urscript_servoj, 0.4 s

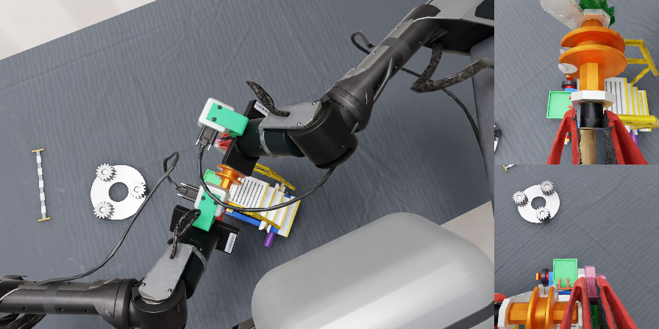R joints 54 159 -49 -25 -74 75, 399 17 312, 45 40 -80, 67 -75 0, 8. L joints -41 137 -21 46 77 -76, 317 77 265, 48 -52 -71, -73 -68 0, 16. Camera 217 68 923, 21 -10 -97, -44 -90 0
servoj([0.9420, 2.7798, -0.8582, -0.4330, -1.2971, 1.3009]) # right
rq_move(232) # right
servoj([-0.7071, 2.3995, -0.3602, 0.8002, 1.3441, -1.3219]) # left
rq_move(210) # left

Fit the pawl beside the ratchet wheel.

servoj([0.8423, 2.7047, -0.6998, -0.7403, -1.3255, 1.4062]) # right
rq_move(242) # right
rq_move(255) # left
